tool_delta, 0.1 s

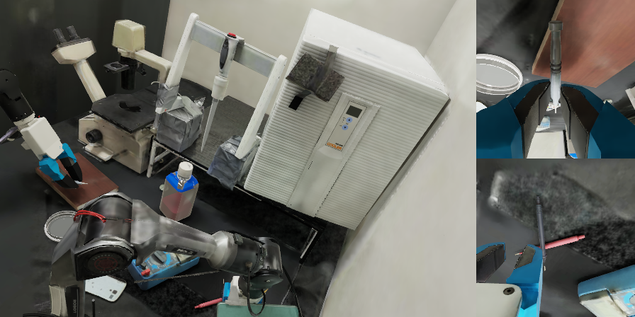R 213 736 469, 13 94 33, -99 13 2, 27. L -279 734 758, 55 84 -5, 19 -7 98, 11. Camera 806, 16 56 81, 96 -28 0

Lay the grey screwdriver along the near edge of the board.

R508486505499499494499 L534509493501511548489
